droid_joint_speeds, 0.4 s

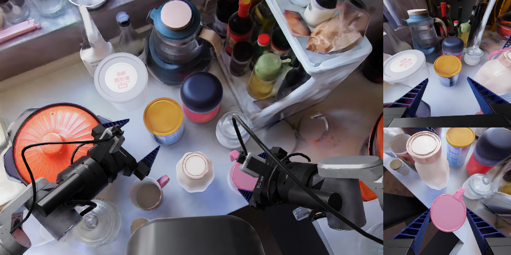R joints 54 -129 -28 -144 -37 14 -47, 262 -169 124, 27 50 -82, 88 -47 0, 82. L joints -4 56 -26 -132 34 31 80, 375 85 138, 64 -64 -43, -71 -71 0, 103. Camera 132 -24 1060, 27 -2 -96, -6 -100 0

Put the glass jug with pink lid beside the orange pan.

[0.38, 0.36, -0.32, -0.02, 0.39, 0.51, 0.95, 0.38, 0.00, 0.00, 0.00, 0.00, 0.00, 0.00, 0.00, 0.00]
